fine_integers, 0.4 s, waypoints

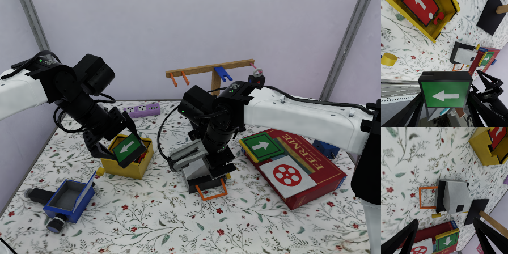R 273 -31 149, 26 15 -95, 85 43 30, 93. L 263 174 213, 10 -45 -89, 50 -75 43, 74. Camera -166 0 647, 76 2 -65, 1 -100 -1
27313,-3133,14881,15439,25347,4082,9268,26269,17412,21316,25674,7294,-397,7423

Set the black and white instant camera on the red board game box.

35064,-5280,12340,20734,28070,4932,9367,24358,29147,19536,25248,13717,899,6024
